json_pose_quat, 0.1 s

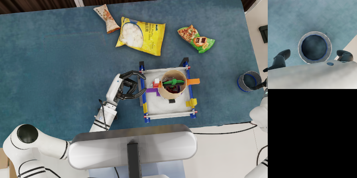R 410 -606 101, 28 24 -93, 68 -73 1, 98, tips -2 75 139, -10 162 145, -18 69 92, -34 75 80, -50 77 69. L 386 -64 368, -4 -94 35, 100 -4 2, 29, tips -1 97 119, 17 124 146, 21 69 88, 37 74 78, 53 78 69. Camera 199 -6 1119, 22 -3 -97, -11 -99 0
{"right": {"position": [0.410, -0.606, 0.101], "rotation": [0.064, -0.913, -0.361, -0.177], "gripper": 0.098, "thumb": [-0.002, 0.075, 0.139], "index": [-0.010, 0.162, 0.145], "middle": [-0.018, 0.069, 0.092], "ring": [-0.034, 0.075, 0.080], "little": [-0.050, 0.077, 0.069]}, "left": {"position": [0.386, -0.064, 0.368], "rotation": [0.572, 0.416, 0.391, -0.589], "gripper": 0.029, "thumb": [-0.001, 0.097, 0.119], "index": [0.017, 0.124, 0.146], "middle": [0.021, 0.069, 0.088], "ring": [0.037, 0.074, 0.078], "little": [0.053, 0.078, 0.069]}}

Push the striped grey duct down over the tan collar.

{"right": {"position": [0.409, -0.609, 0.094], "rotation": [0.064, -0.915, -0.361, -0.167], "gripper": 0.104}, "left": {"position": [0.386, -0.063, 0.364], "rotation": [0.572, 0.414, 0.395, -0.588], "gripper": 0.028, "thumb": [-0.002, 0.098, 0.118], "index": [0.017, 0.123, 0.146], "middle": [0.020, 0.069, 0.088]}}
